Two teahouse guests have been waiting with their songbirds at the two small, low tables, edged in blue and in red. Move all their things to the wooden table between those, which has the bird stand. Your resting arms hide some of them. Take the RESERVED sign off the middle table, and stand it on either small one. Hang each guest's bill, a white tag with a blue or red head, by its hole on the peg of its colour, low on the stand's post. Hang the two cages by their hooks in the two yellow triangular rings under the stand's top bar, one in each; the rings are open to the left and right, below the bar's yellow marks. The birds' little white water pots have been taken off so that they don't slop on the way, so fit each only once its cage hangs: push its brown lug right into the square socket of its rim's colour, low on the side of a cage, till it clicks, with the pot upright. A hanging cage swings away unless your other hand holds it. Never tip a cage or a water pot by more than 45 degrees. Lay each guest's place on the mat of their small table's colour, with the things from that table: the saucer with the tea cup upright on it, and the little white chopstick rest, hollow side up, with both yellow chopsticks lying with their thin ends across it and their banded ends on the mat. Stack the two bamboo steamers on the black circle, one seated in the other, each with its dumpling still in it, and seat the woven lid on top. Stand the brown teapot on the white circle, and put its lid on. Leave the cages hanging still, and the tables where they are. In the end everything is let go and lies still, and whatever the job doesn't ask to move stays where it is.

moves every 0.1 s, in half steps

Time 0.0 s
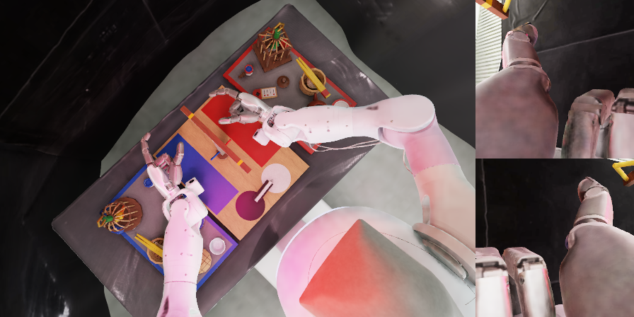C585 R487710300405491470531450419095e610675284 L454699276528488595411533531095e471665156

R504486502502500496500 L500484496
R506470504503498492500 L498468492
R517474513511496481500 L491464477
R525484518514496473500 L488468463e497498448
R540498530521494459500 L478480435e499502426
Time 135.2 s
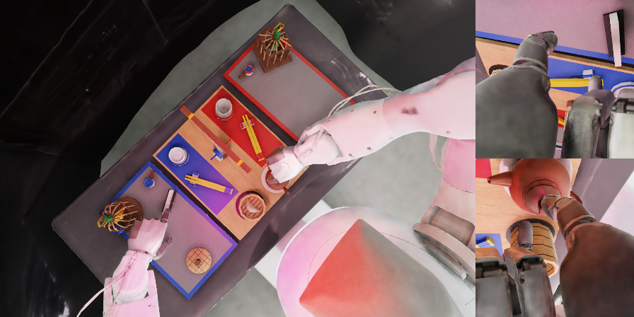C585 R537723257500600500598500519023e598607280 L448718209499600500488500599054e471615136

R496478594500532500500 L574524397502530500490
R497484604500534500506 L576524395502530498486
R497486606500534500506 L574524397500530498490
R497488608500532500508 L559528418500526500500e515480483
R499488608500532500506 L544530439502522500500e503476518
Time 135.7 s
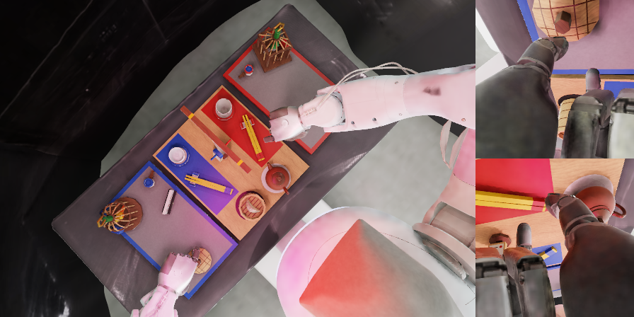C585 R536718285500600500599500488032e607608282 L466726184500600501515499599035e476614122

R499490608500532500508 L526534462500514500500
R497490608500532500506 L513540481500506500500
R499490606500532500508 L505524492
R499490604500534500506 L502506498e495492522
R498492594498532500506 Le496486526
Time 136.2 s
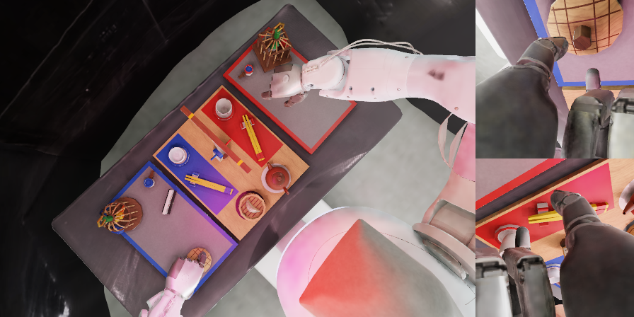C585 R535716314500600500591500458043e609612285 L469731181500600501519499598035e474615125

R497492584498530500500
R498494562500522498500
R499496540500514498500
R499498518500508500500
R500500504
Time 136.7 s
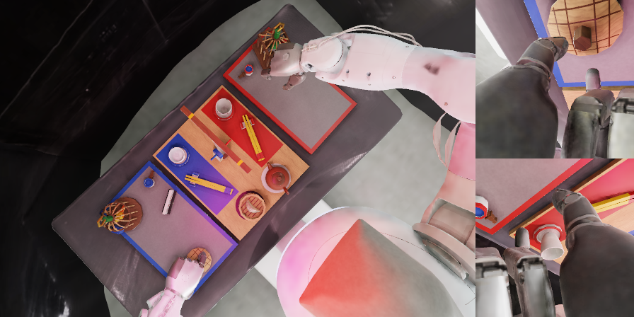C585 R535715326500600500584500445045e608615286 L469731181500600501519499598035e474614126

hold
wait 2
L500514500
L500530500
L502532500
L502528500
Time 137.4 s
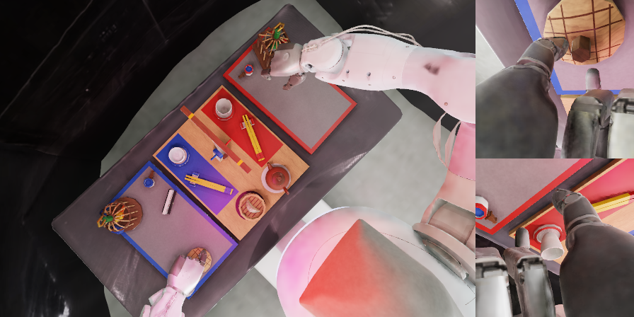C585 R535715326500600500583500445045e608615286 L469737181500600501519499598035e472618127

L500524500
L500522500
L500512500
L502504498
L500500500500502500483
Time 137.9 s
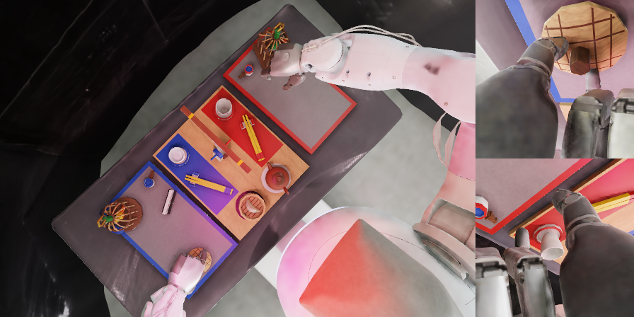C585 R535715326500600500583500445045e608615286 L469740181500600501519499598030e471621128

L500500500500500500483
L500500500500500500477
L500500498500500500484
L500500498498500500487
L500500500498500500487
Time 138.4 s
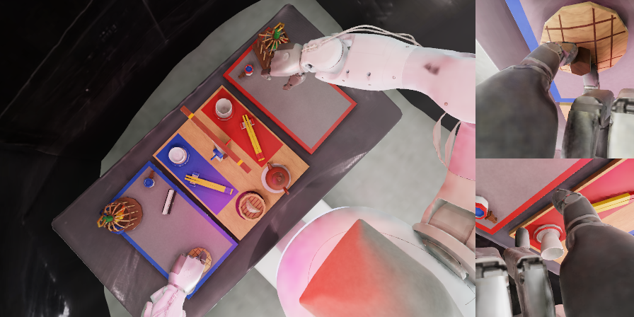C585 R535715326500600500583500445045e608615286 L469740181500600500519500598016e471621128

L500500500500500500487
hold
hold
L504480502500502500490
L506460506
L517448523500508502490
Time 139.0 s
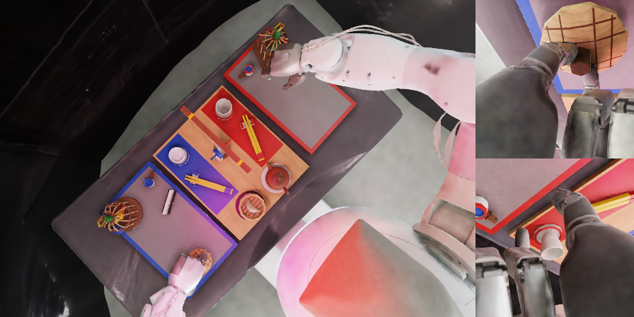C585 R535715326500600500583500445045e608615286 L470735182500600500521500598016e473617128

L530446534500514502490
L550446555500520500490
L565448570500524500490
L573454578500524500490
L579458581500524500490e505466574
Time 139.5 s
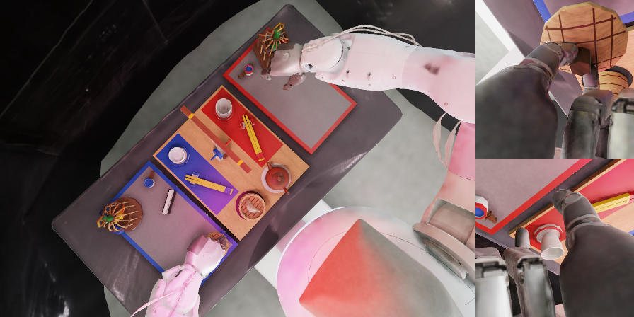C585 R535715326500600500583500445045e608615286 L486721199500600501539499592016e474608137

L581460581498526500490e507468584
L581462581498526502490
L581468581500526500490
L579470579500526500490
L566484564498524500490
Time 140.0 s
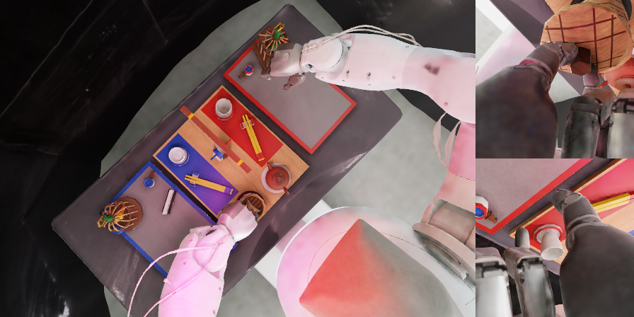C585 R535715326500600500583500445045e608615286 L507712221500600501560499580016e477603158

L551496551498520500490
L534512532500512500490
L519524517500508500490
L508516507
L502504502
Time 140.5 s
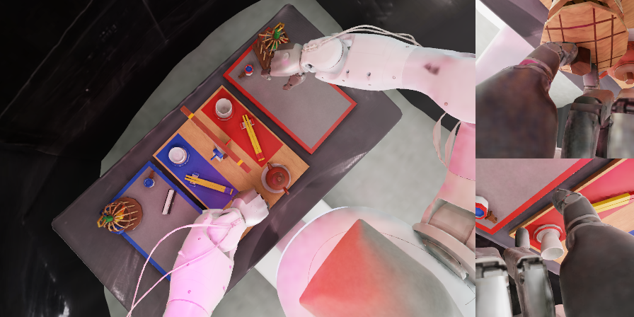C585 R535715326500600500583500445045e608615286 L514715227500600500567500575016e478605168

hold
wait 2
L502512498
L502526498500498498490
L500528498
L500522498
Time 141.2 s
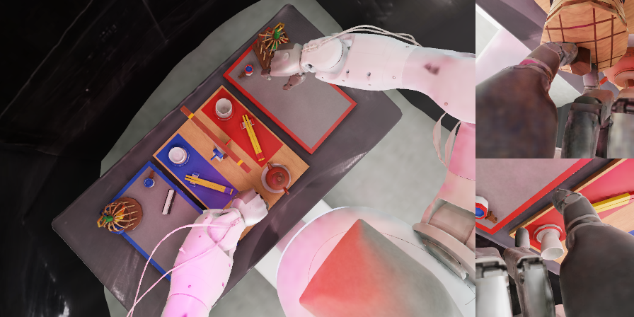C585 R535715326500600500583500445045e608615286 L514719227501600500566499575016e477608170

L500512500
hold
L500500500500500500514
L502498500500500500505
L500498500500500500515
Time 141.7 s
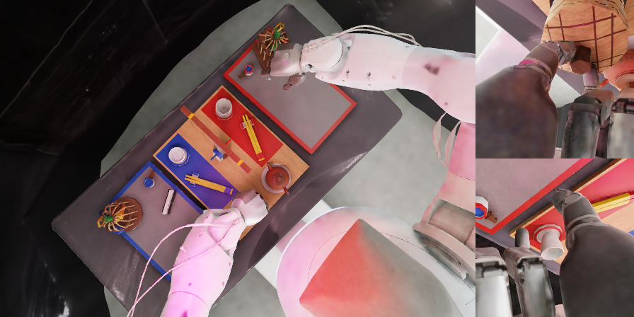C585 R535715326500600500583500445045e609615286 L514720227501600500566499575021e477608170

L500498500500500500512
L500498500500500500507
hold
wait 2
R507496510497506510500 L500482500
R515492519493512518500 L500464500
